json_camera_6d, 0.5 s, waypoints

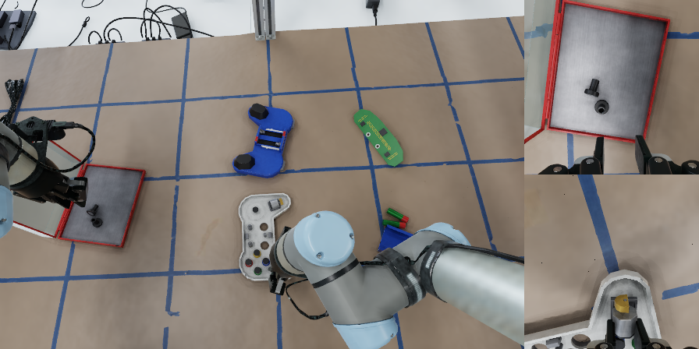R 28 194 776, -19 35 92, -24 89 -39, 19. L -386 55 738, 6 42 91, 100 -6 -4, 30. Camera 823, -6 -41 -91
{"right": {"position": [0.028, 0.194, 0.776], "rotation": [0.952, 0.294, 0.085, -0.240, 0.889, -0.390], "gripper": 0.019}, "left": {"position": [-0.386, 0.055, 0.738], "rotation": [-0.039, -0.907, 0.418, 0.998, -0.059, -0.036], "gripper": 0.030}}

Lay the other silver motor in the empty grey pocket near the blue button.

{"right": {"position": [0.028, 0.196, 0.779], "rotation": [0.951, 0.296, 0.085, -0.241, 0.889, -0.390], "gripper": 0.000}, "left": {"position": [-0.385, 0.056, 0.739], "rotation": [-0.039, -0.907, 0.418, 0.998, -0.059, -0.036], "gripper": 0.030}}
